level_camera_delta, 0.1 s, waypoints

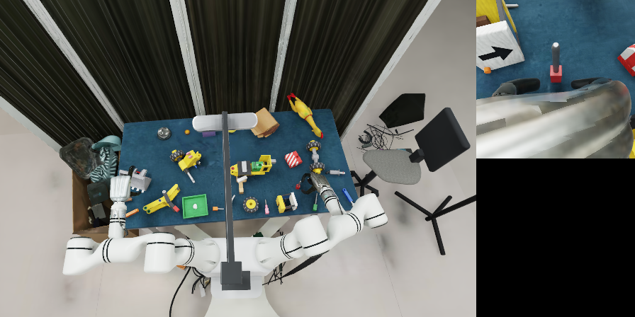R 322 1322 518, -70 71 6, 9 1 100, 41, tips -7 86 128, -20 122 150, -18 82 83, -33 77 73, -53 77 67. L -456 1150 478, 30 74 60, -18 -58 80, 101, tips -2 58 157, 7 156 160, 19 77 104, 39 77 99, 54 76 80. Camera 1356, 0 89 45, 100 0 0

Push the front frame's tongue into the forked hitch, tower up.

R491509501501500499497i500501500
